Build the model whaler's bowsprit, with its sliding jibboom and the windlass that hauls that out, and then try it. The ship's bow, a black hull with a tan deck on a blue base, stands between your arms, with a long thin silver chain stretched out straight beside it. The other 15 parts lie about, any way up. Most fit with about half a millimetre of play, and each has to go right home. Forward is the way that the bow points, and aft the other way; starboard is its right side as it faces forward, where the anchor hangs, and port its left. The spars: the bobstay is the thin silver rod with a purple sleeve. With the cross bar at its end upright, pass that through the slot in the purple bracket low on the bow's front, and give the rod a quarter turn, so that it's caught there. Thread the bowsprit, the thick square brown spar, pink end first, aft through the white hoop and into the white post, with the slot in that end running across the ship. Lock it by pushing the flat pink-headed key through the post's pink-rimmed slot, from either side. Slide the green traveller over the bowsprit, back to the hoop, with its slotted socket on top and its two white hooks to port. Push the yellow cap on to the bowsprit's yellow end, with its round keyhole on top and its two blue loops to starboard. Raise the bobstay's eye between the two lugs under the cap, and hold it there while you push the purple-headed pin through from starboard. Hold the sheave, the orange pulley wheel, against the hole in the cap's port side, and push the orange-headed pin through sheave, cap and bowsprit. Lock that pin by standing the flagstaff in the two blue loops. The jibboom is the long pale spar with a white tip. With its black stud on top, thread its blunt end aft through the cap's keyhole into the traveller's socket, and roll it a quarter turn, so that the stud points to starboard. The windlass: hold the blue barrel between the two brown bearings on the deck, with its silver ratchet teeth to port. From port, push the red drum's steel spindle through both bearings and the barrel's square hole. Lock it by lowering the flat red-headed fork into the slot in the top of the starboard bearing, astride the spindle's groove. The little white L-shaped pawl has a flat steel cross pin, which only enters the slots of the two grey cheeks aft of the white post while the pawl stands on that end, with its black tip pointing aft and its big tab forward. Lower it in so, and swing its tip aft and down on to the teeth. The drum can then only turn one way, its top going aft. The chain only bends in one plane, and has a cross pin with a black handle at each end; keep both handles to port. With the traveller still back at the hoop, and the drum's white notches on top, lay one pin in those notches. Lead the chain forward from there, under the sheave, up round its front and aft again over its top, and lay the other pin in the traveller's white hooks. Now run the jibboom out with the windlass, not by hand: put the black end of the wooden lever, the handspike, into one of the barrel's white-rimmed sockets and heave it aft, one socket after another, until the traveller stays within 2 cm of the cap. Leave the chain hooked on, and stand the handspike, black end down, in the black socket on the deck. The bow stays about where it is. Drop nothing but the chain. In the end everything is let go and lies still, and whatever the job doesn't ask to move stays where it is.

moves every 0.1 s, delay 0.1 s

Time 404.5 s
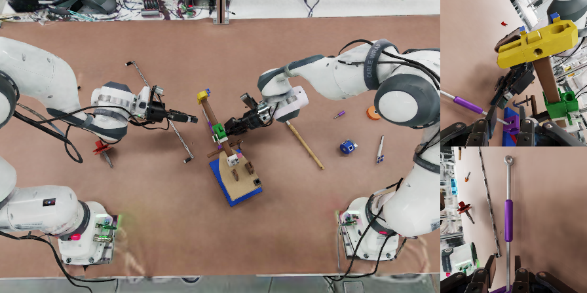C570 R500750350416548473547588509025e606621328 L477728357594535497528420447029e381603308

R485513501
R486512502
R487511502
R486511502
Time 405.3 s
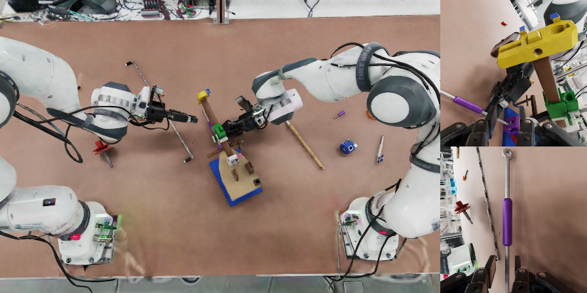C570 R496753349416548473547588509025e603624329 L477728357594535497528420447029e381603308

R492508503
R493507503
R494507503
R494507503
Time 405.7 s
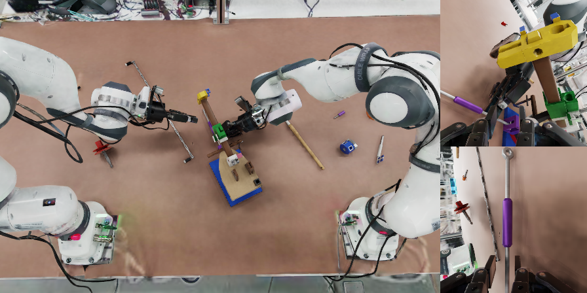C570 R495753349416548473547588509025e603624329 L477728357594535497528420447029e381603308

R494507503
R494506502
R496505501
R498503501
hold
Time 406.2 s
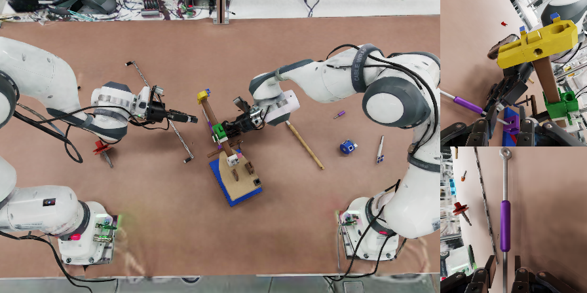C570 R493755349416548474547588509025e602626330 L477728357594535497528420447029e381603308

R501499502
R502499501
R502499500
R502499500
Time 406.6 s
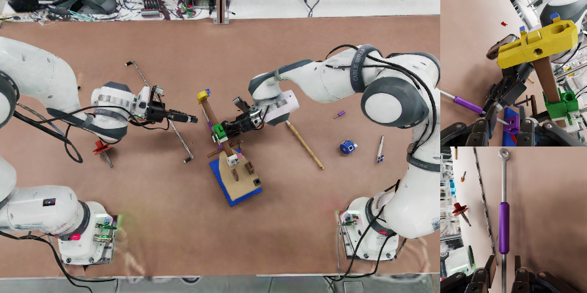C570 R493755350416548474547588509025e602627330 L477728357594535497528420447029e381603308

R501498499
R501498499
R501498498
R501498499
R501498499
R501498499500500500476
R501498499500500500476
R501498499500500500477
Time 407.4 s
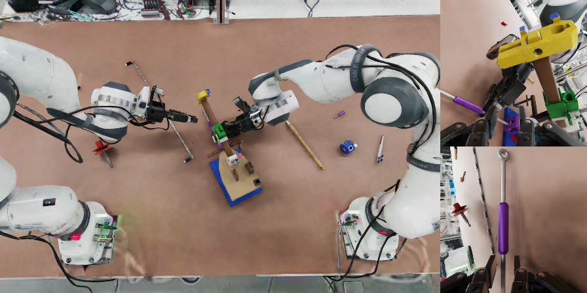C570 R493755349416548474547588509015e602627330 L477728357594535497528420447029e381603308

R502500499500500499493
R503502499500500499495
R503501499500500499495
R503501499499500499495
R503501499
R503501499
R503501499
R503501499
R503501499
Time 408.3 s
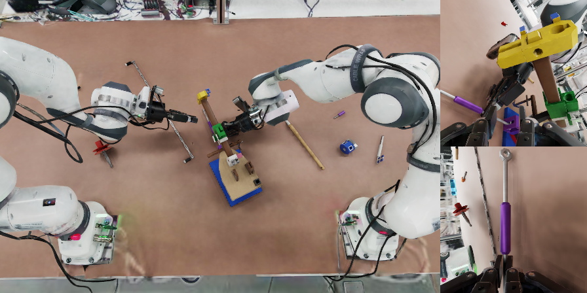C570 R493755349416548474547588509006e601626330 L477728357594535497528420447029e381603308

R502500499
R502500499
R502500499
R502500499
R502500499
R502500499
R502500499
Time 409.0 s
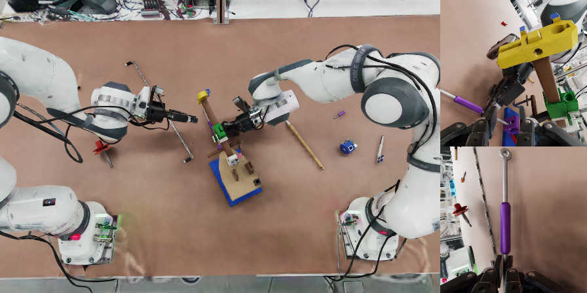C570 R493755349416548474547588508006e602626330 L477728357594535497528420447029e381603308

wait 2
R501498500504499502495
R500495500507499504495
R500492500510498507495
R499490499511499508495
R499489499511499510495
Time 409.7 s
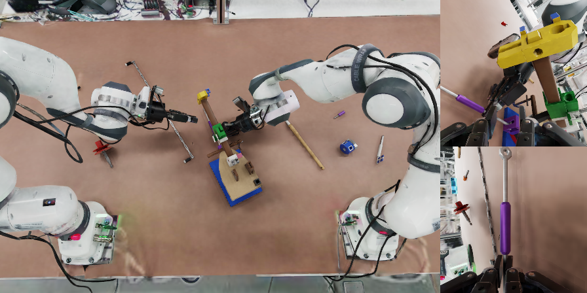C570 R493754349416547475546588513006e602625329 L477728357594535497528420447029e381603308

R499488499511499510495
R499487500511499511495
R499486501512499511495
R499486501512500511495
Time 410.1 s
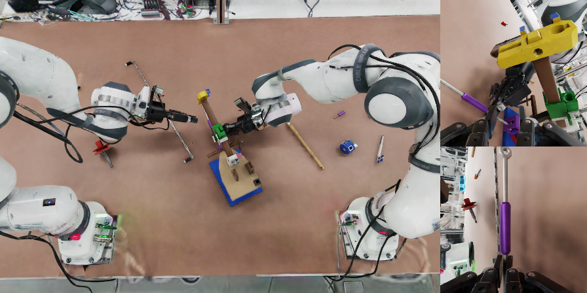C570 R493752349413544477539589523006e603624329 L477728357594535497528420447029e381603308

R499486501512500511495
R499486500512500511495
R499486500512500511495
R499486500512500511495
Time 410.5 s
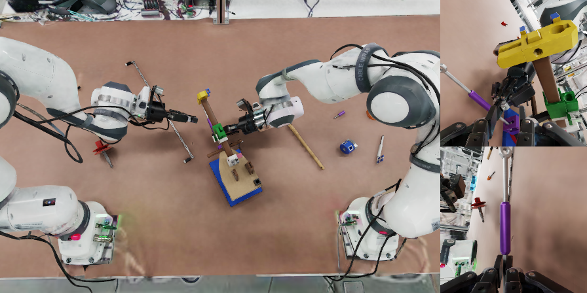C570 R493750348410539479531589533006e604624329 L477728357594535497528420447029e381603308

R499486500512500511495
R499485500512500511495
R500485500512500510495
R500485500512501510495
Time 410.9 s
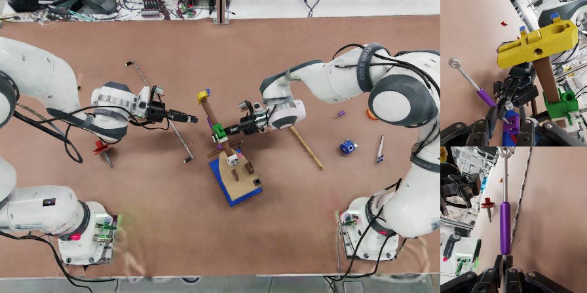C570 R493747348407533481522587543006e605623329 L477728357594535497528420447029e381603308

R500486499512501510495
R500485499512501511495
R500486499512500511495
R499488500508501509495
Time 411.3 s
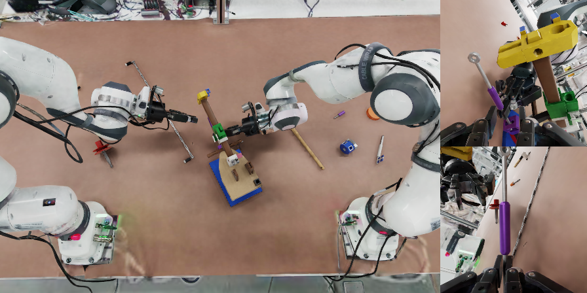C570 R493745347405527482514584553006e606623330 L477728357594535497528420447029e381603308

R498491501505502506495
R497493502503502504495
R497494502503503504495
R497494502503503504495
